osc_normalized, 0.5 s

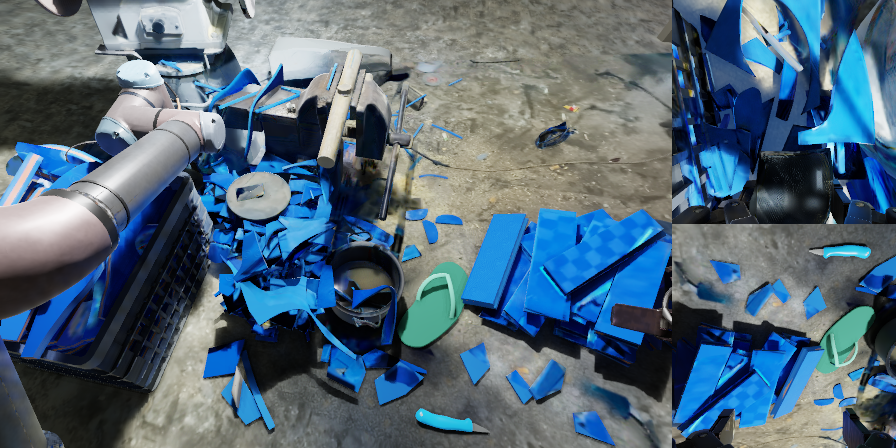R 368 -353 407, 46 2 -89, -2 100 1, 88. L 659 523 119, 0 0 -100, 98 -18 0, 60. Camera 127 4 857, 54 12 -83, 23 -97 1

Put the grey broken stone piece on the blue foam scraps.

[0.000, 0.000, 0.000, 0.000, 0.000, 0.000, -1.00, 0.000, 0.000, 0.045, -0.003, 0.003, 0.002, -0.70]
